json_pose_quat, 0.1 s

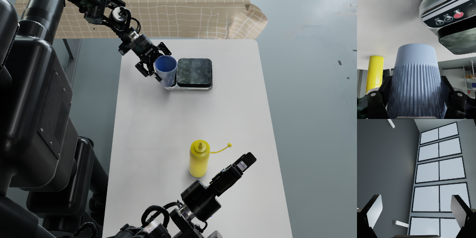R 541 -104 458, 72 61 33, 8 40 -92, 88. L 322 386 116, 68 -49 -54, 59 81 0, 71. Camera 402 -407 1088, -2 52 -85, 100 4 0
{"right": {"position": [0.541, -0.104, 0.458], "rotation": [0.776, -0.491, 0.310, -0.247], "gripper": 0.088}, "left": {"position": [0.322, 0.386, 0.116], "rotation": [0.457, 0.272, 0.834, -0.148], "gripper": 0.071}}

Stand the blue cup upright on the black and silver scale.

{"left": {"position": [0.352, 0.407, 0.119], "rotation": [0.467, 0.233, 0.844, -0.124], "gripper": 0.031}}
